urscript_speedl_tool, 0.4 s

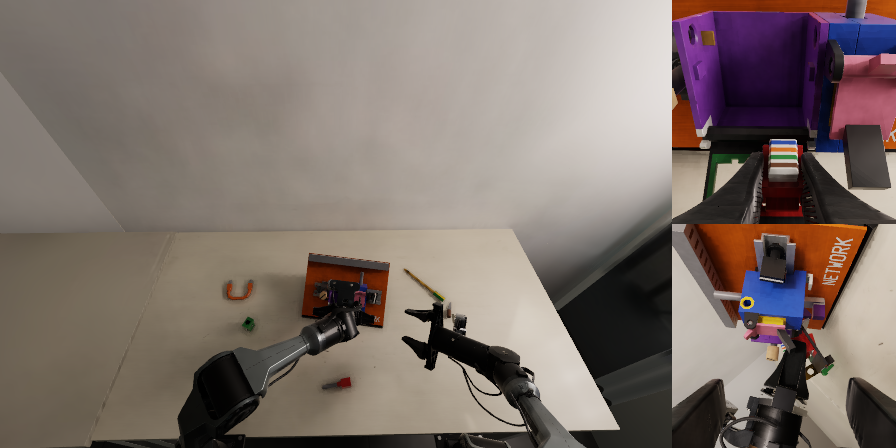R 208 742 319, -70 43 57, -8 74 -67, 70. L 42 803 385, 6 84 53, 99 1 -13, 22. Camera 926, 2 74 67, 100 -2 0

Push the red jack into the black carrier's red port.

speedl(in_tool([0.000, 0.000, 0.000, 0.00, 0.00, 0.00]), a=5) # right
rq_move(75) # right
speedl(in_tool([-0.011, -0.001, -0.002, 0.02, 0.30, -0.01]), a=5) # left
rq_move(255) # left
